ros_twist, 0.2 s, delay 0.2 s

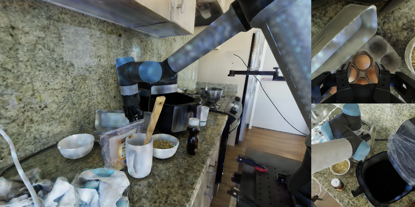R 642 31 85, -4 -13 -99, -96 27 0, 46. Camera 212 534 357, 52 -82 -25, -84 -54 1

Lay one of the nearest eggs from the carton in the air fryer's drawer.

twist: {linear: {x: -0.002, y: -0.006, z: -0.044}, angular: {x: 0.00, y: 0.00, z: 0.00}}
gripper: {position: 0.046}
